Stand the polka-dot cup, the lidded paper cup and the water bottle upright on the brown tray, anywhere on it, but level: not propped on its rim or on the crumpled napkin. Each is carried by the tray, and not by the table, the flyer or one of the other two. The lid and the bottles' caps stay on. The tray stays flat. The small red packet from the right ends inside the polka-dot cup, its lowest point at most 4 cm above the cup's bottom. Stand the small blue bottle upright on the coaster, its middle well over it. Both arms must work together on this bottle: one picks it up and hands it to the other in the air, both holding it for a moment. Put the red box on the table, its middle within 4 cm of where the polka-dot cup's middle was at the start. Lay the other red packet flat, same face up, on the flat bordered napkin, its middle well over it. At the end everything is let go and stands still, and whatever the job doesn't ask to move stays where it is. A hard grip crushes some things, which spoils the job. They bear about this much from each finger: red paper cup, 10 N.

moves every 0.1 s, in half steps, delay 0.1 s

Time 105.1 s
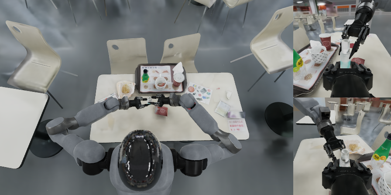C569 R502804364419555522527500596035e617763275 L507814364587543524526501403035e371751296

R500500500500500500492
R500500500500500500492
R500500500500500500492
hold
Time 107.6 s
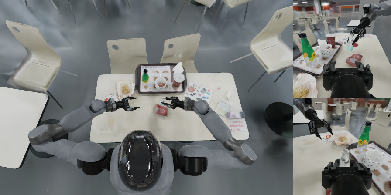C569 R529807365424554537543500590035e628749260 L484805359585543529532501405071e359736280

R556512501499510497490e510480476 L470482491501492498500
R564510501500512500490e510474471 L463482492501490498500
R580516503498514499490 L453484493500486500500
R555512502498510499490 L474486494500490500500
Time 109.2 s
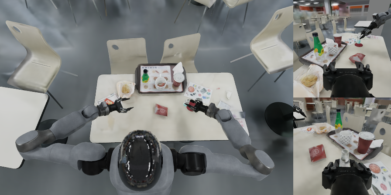C569 R576816366436554554564500577035e634729249 L473800357582543538542501409071e354725271

R547522503
R546526502
R551528505
R541520506
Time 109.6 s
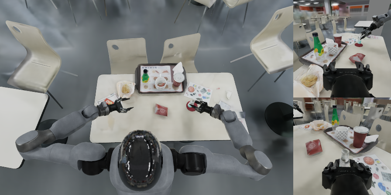C569 R586821366436555554565500576035e633733249 L473800357582543538542501409071e354725271

R532516505
R517516503
R507518504
R501516503e492526498
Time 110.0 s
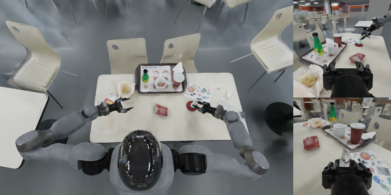C569 R591825366437555555565500576035e632737249 L473800357582543538542501409071e354725271

R501512503
R502510504
R502512501
R501510503
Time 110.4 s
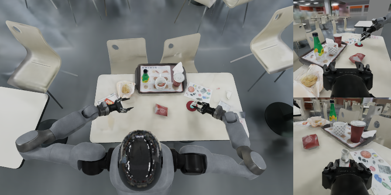C569 R591828366437555555565500576035e631740249 L473800357582543538542501409071e354725271

R501510503
R501508503
R502506501
R503506499
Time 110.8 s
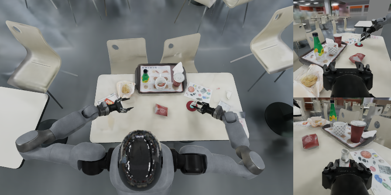C569 R591829367436554555565500576035e631742249 L473800357582543538542501409071e354725271

R503506499
R503506499
R503506499
R501506498
R501506498
R503506499
R503506499
R503506499
R503506499
R503506499
R501506498498500499538
R501506498498500499538
R500500500500500500529
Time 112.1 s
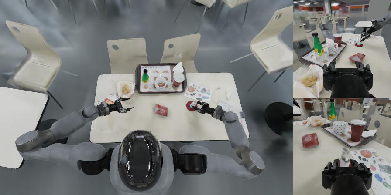C569 R591830366436555554565500576052e630742249 L473800357582543538542501409071e354725271

R501496503500500500511
hold
hold
hold
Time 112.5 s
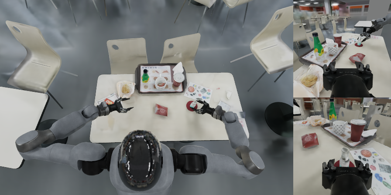C569 R591830366436555554565500576072e631741249 L473800357582543538542501409071e354725271

hold
R515486486
R532472475
R539450465
R535432465
R525420470
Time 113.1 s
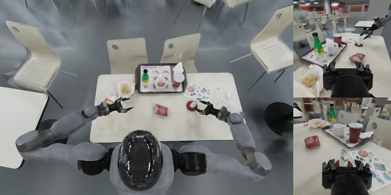C569 R597821363436553555566500575072e633728250 L473800357582543538542501409071e354725271

R515422474
R505436473496494495500
R506448471492496493500e475382553
R503470483
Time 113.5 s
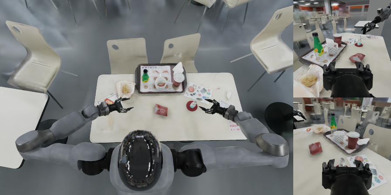C569 R600804359437554555565499576072e635694264 L473800357582543538542501409071e354725271

R500486496
R499502495
hold
hold
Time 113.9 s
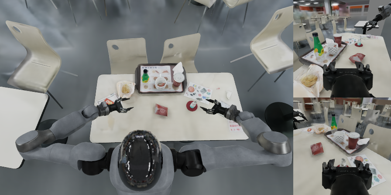C569 R601801358437555555565499576072e633688265 L473800357582543538542501409071e354725271

hold
hold
hold
hold
